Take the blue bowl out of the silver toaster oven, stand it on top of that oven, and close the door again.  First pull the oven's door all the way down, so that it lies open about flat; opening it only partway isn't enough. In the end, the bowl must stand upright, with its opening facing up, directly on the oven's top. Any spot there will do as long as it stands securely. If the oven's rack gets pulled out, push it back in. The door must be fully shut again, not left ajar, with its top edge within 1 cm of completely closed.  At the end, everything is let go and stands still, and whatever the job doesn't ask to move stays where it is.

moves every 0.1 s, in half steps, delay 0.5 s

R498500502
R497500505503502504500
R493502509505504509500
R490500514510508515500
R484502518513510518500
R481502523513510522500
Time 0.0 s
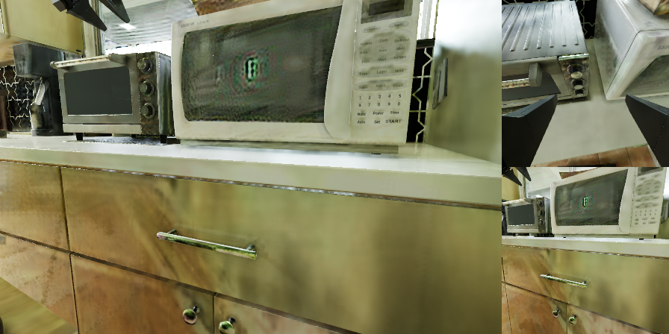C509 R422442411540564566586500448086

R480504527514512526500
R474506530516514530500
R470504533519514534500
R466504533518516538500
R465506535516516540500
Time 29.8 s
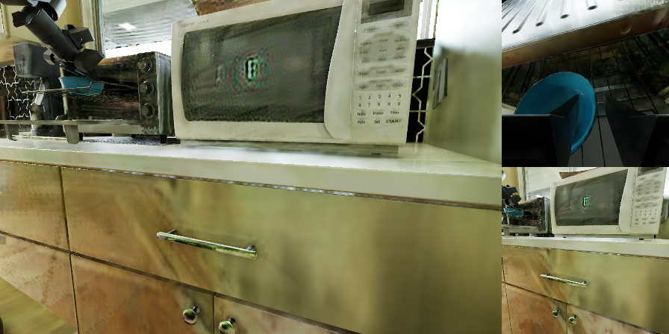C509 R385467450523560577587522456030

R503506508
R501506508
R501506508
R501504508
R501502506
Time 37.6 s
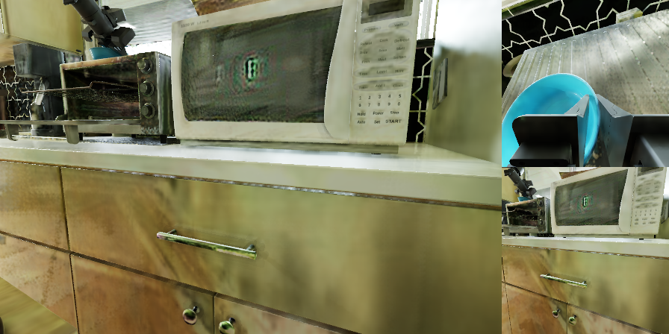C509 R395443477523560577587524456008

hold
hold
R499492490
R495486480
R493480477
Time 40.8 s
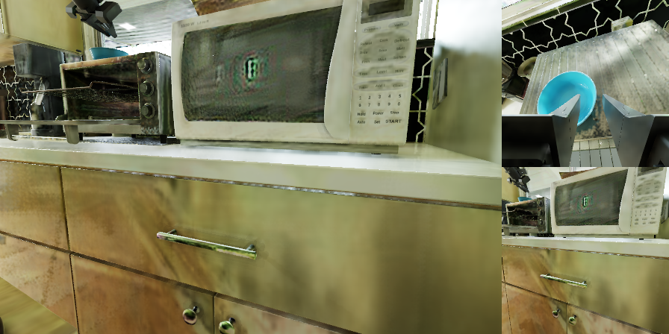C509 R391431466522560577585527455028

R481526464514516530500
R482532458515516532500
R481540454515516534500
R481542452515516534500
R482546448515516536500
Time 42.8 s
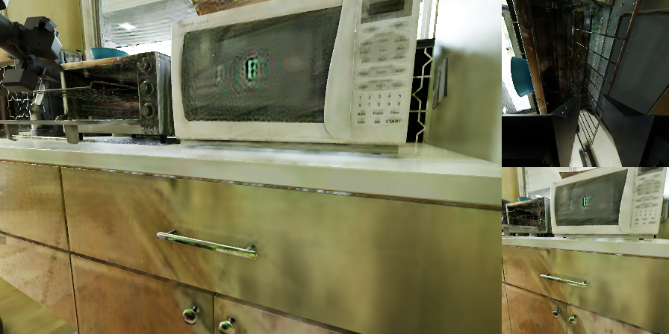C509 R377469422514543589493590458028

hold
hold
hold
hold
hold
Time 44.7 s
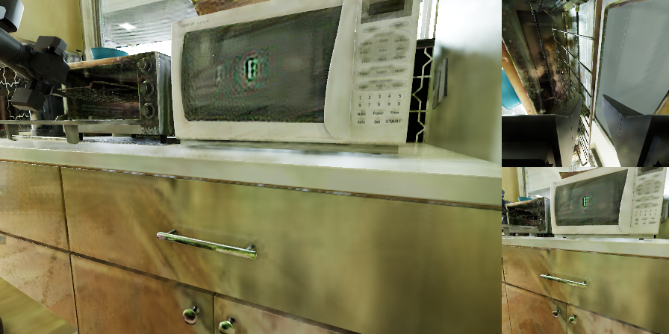C509 R379477427513541590485591461023

R500502500500500500495
R500504500498500500495
R500504498498500500495
R500502498500500500495
R504502512500500500506
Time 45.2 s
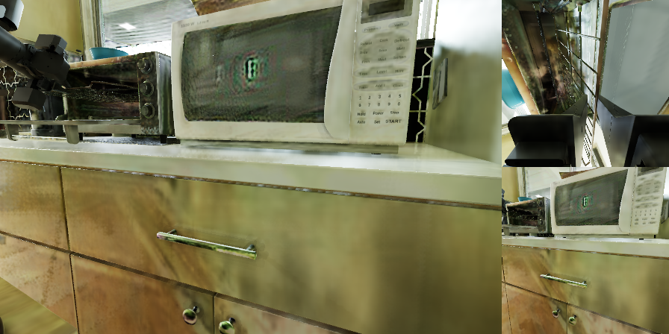C509 R379476427513540591484591462010

R509500523
R512498529
R510500527
R510500527
R510500529
R510498529
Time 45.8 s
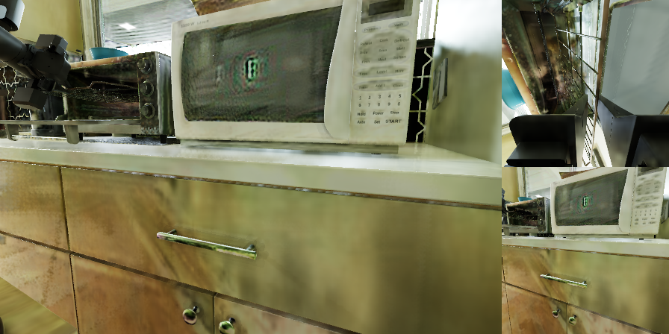C509 R379476428513540591484591462009

R510500527
R510500527
R510500529
R510500529
R512500529
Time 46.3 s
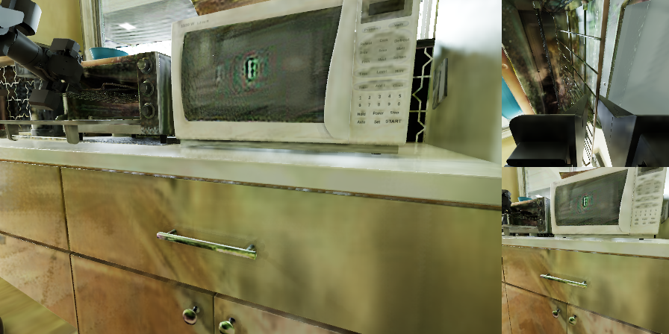C509 R382476435513540591484591462009

R512500529
R510498529
R508498529
R510498529
R510498529
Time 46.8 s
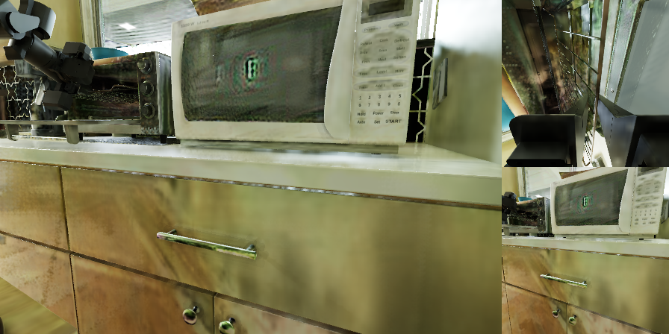C509 R385476442513540591484591462009

R510500529
R510498529
R508500527
R508500525
R507498523
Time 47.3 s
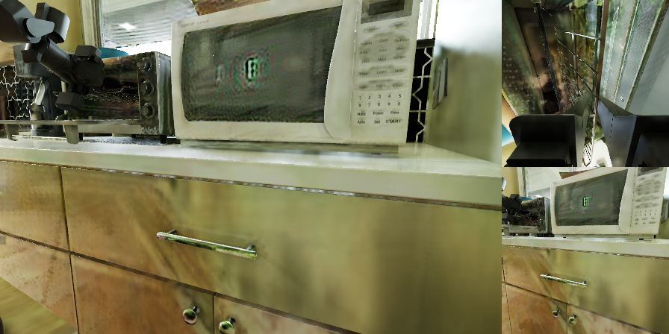C509 R388476449514541590484591462009

R505500518
R504500514
R502498514
R501500510500500500514
R501502504500500500514
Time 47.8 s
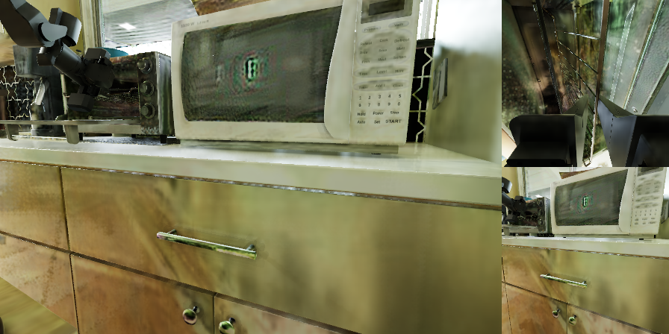C509 R391476455514541590484591462009

R498502500500498500509
R500492502
R500492502
R498494502
R500494502
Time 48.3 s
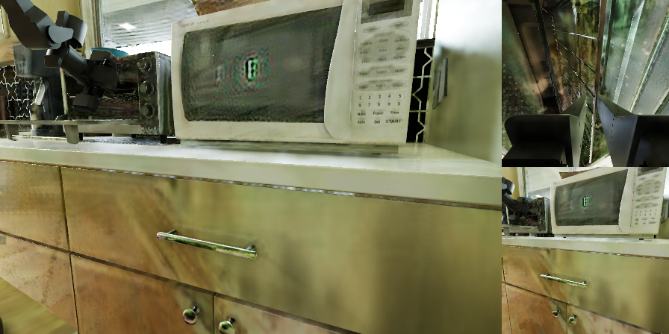C509 R392477458513542590484590460019

R499492496
R501492490
R498492486
R498492488
R498494488
R499496490
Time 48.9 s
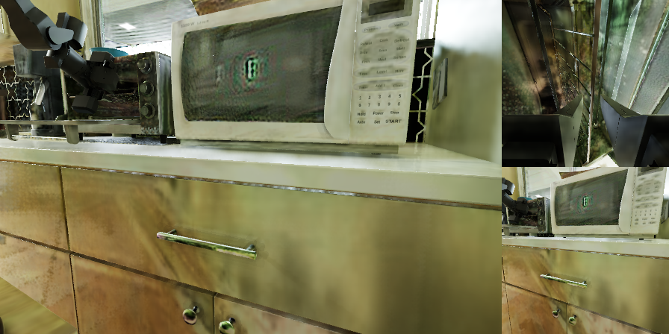C509 R391478458513542590484590460022

R499492492
R499482492500500500495
R499472492500500500495
R499472494500500500492
R500482498502500500494
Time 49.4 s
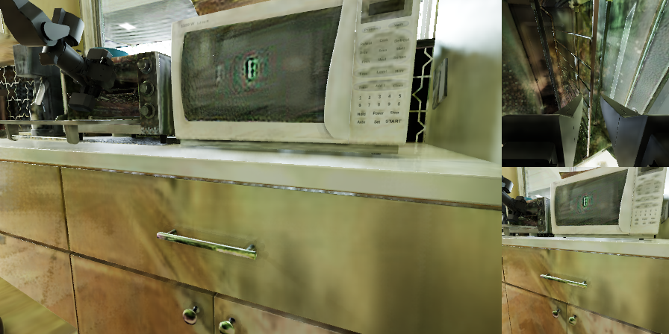C509 R391476455512542590484590460022

R500492500502500500495
R500498500502500500496
R500498502500500500495
hold
hold
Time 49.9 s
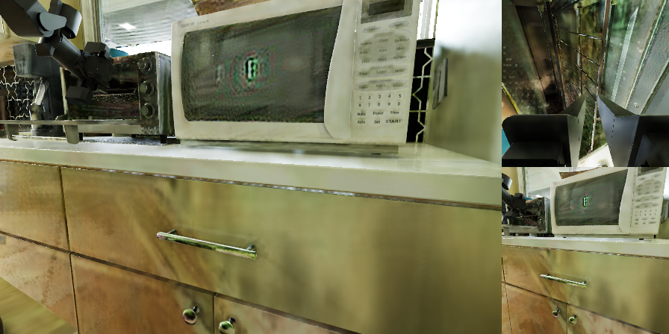C509 R391472454512543590484590459009

hold
hold
hold
R491502493
R470510474498500502500
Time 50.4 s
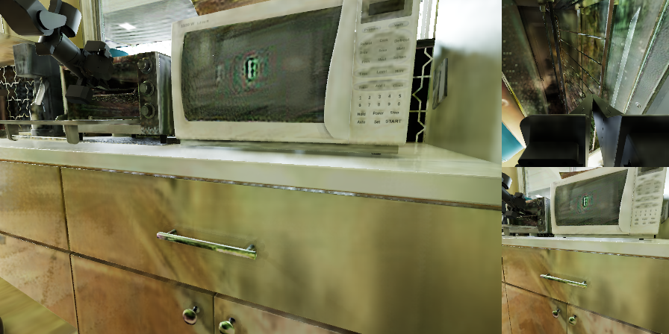C509 R391472454512542590484590460000

R444518447497498505500
R426528422493496507500
R419540402491496507500
R419552388491496507500
R432560380493496507500
R447564382493496505500
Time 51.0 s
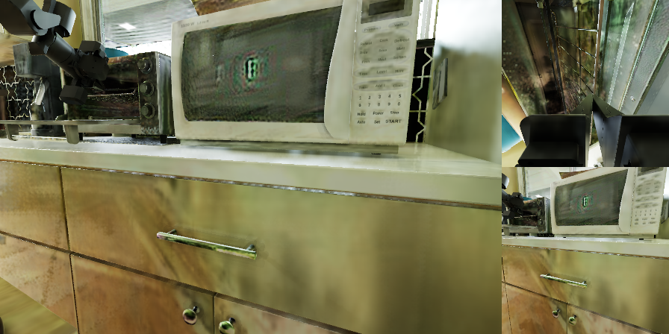C509 R387473450512543590484590459000

R462566392492496503500
R475558409494498503500
R484546432
R492528461498498502500
R498512484
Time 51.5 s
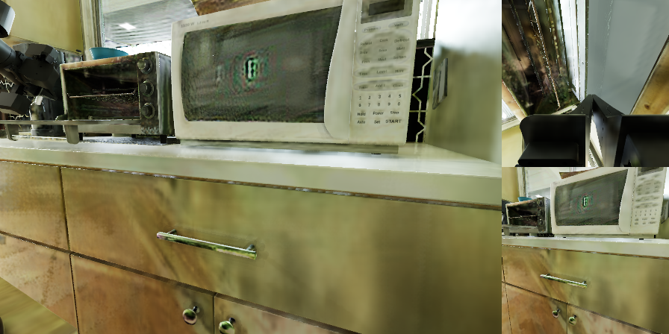C509 R368484424506549587481586453000

hold
hold
hold
hold
R503512504
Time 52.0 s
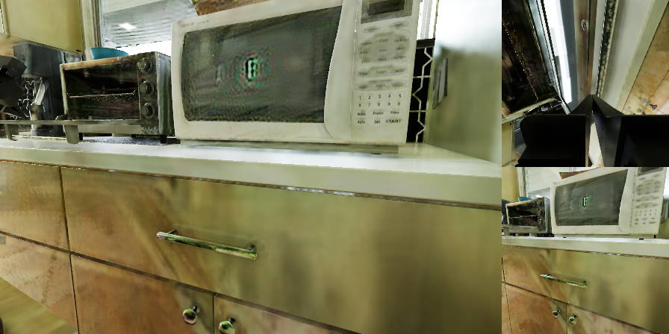C509 R364494406504552585480584450000

R503522506
R503528506
R503530506
R501526506
R503520508
R504520512
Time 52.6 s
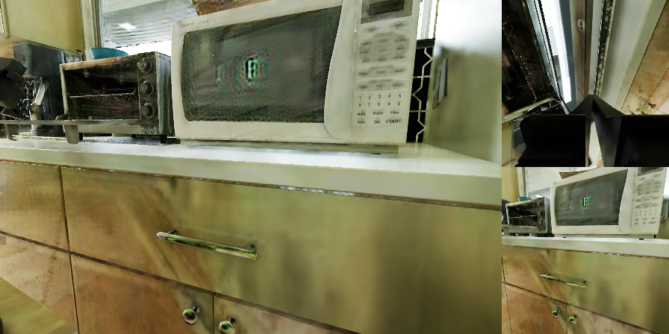C509 R364496406504552585480584450000

R506516515
R507510519
R507504519
R505500520
R504500514
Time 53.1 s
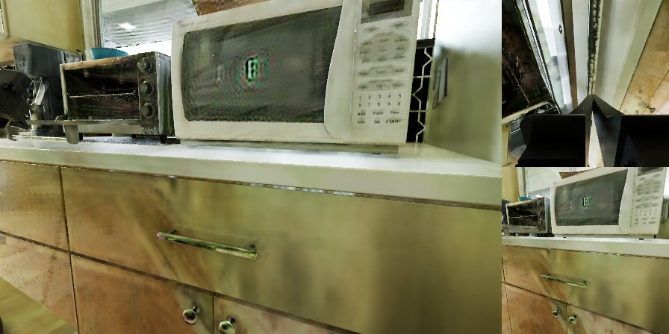C509 R365502408504552585480584450000

R503498508
R503490506
R501484504
R500478502
R498472502
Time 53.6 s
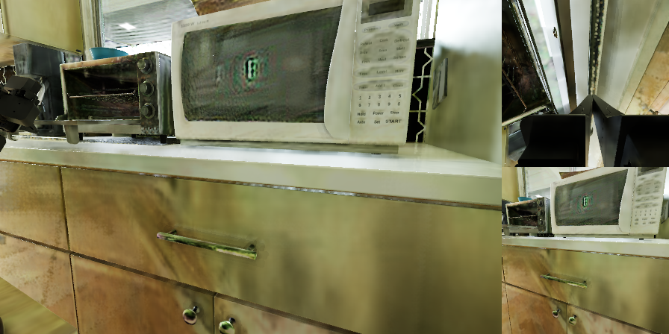C509 R366504412503552585480584449000

R498478502
R500478502
R500474502
R500468502498500500500
R500468502
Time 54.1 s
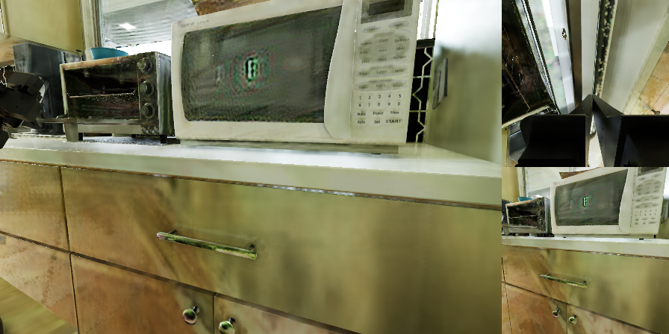C509 R367501413503553585480584449000

R500480502
R501480504
R501474504498500500500
R501468506
R503470506498500502500
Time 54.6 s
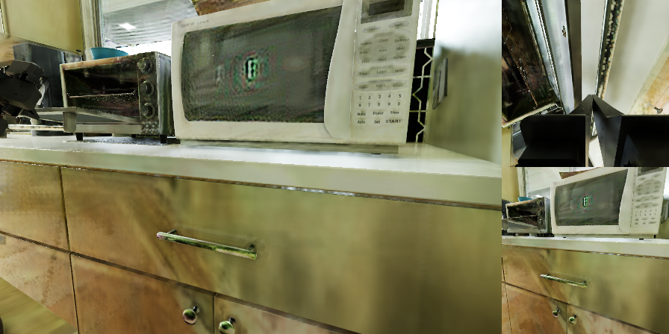C509 R367495413503553585480583448000

R503474506
R503474508498500502500
R503474508496500501500
R503470510
R503470510498500500500
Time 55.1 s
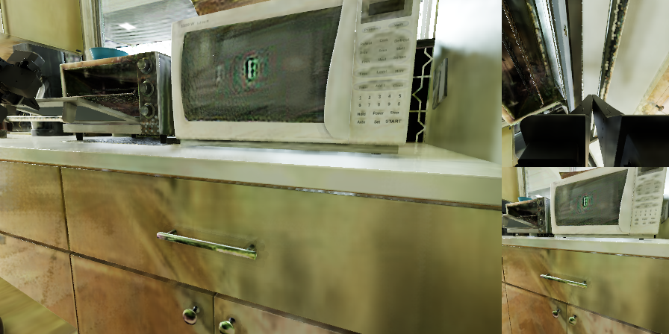C509 R367489414503554584480582447000

R504470512498498502500
R503478508
R503482510498500500500
R506480511
R508474515496500501500
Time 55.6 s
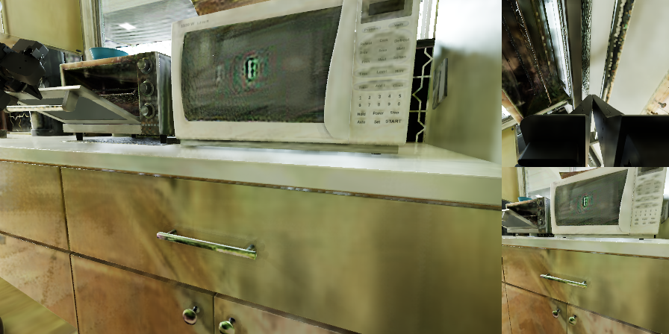C509 R368482416503556583479581446000

R506474515
R504474516
R503482510498500502500
R504484512
R506482515496500503500
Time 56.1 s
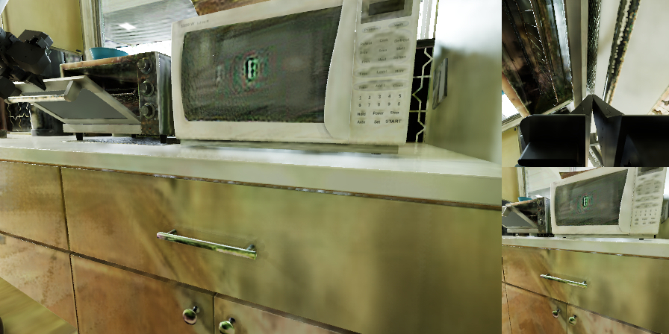C509 R369476419502557582478580444000

R507478517
R507476519
R507478519498498500500
R506486511
R506486511498500500500
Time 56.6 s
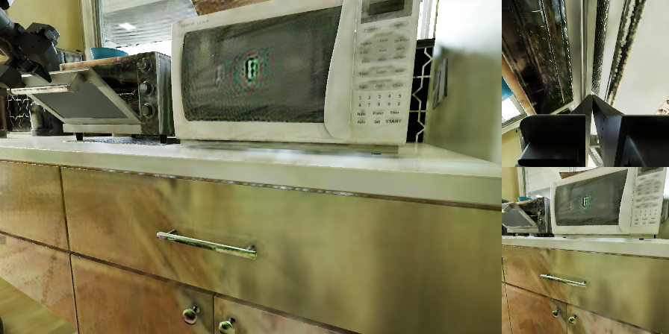C509 R371471423502559581477579443000

R507484517496500501500
R509482521
R507482521498498502500
R507482521496500503500
R506488515
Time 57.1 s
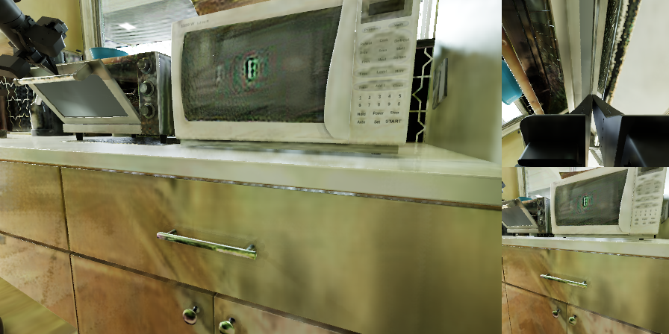C509 R372466427501561580476577441000

R506488515
R509488519
R509484523498500500500
R507484523496498501500
R509486523
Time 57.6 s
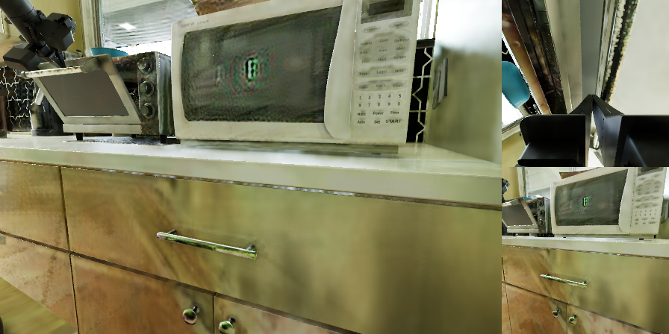C509 R374462432500563578475576439000

R506492515
R506492515498500502500
R507492521
R510490525496500503500
R510492525
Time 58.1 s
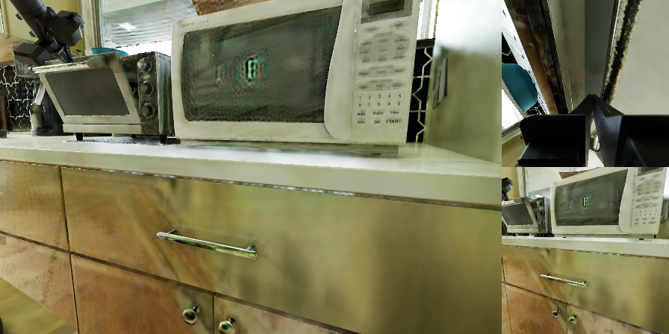C509 R377458437500564577475574438000

R509494523
R506498515496500501500
R506498515
R507500517
R507498517498500500500
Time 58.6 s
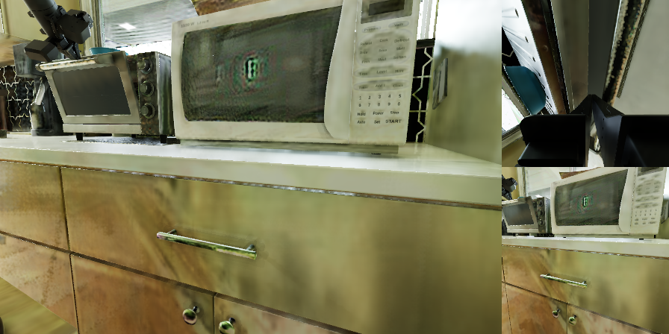C509 R379456442499565576474573437000

R506500515
R504502514496498501500
R504502512
R503502510
R503502510
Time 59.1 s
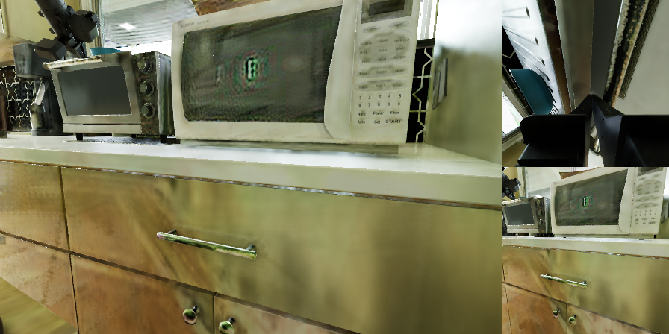C509 R381454446499566575473572436000

R503502506
R503504506498500502500
R501506506
R503504508
R503504508496500501500
